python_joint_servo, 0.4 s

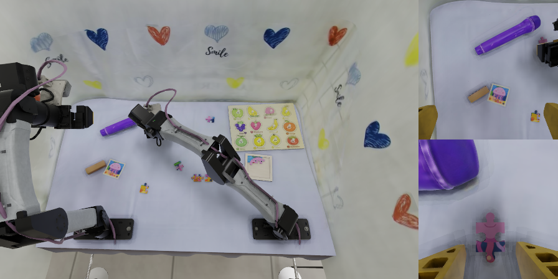R joints 55 154 142 -52 21 36, 396 152 32, 52 11 -85, 24 -97 1, 43. L joints 12 76 97 -84 6 10, 268 352 308, 47 0 -89, 1 -100 1, 94. Camera -114 -46 907, 46 -1 -89, 0 -100 1
right.servo_j([0.962, 2.692, 2.474, -0.916, 0.368, 0.634])
right.gripper.move(0.043)
left.servo_j([0.216, 1.325, 1.688, -1.461, 0.101, 0.179])
left.gripper.move(0.094)

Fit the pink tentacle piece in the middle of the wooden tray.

right.servo_j([0.963, 2.736, 2.506, -0.920, 0.385, 0.674])
right.gripper.move(0.040)
